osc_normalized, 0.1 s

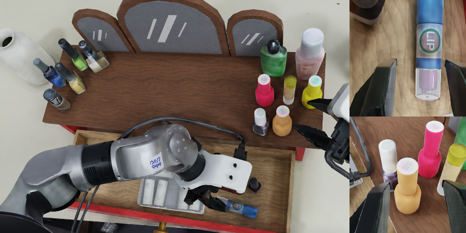R 286 -231 194, 48 77 -42, 84 -54 -1, 32. L 197 -113 25, -29 -43 -85, -95 23 20, 32. Camera 95 -189 709, 34 25 -91, 9 -97 -23

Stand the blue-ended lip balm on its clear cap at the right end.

[0.000, 0.000, 0.000, 0.000, 0.000, 0.000, 0.20, 0.003, 0.000, 0.002, -0.002, 0.001, -0.004, 1.00]
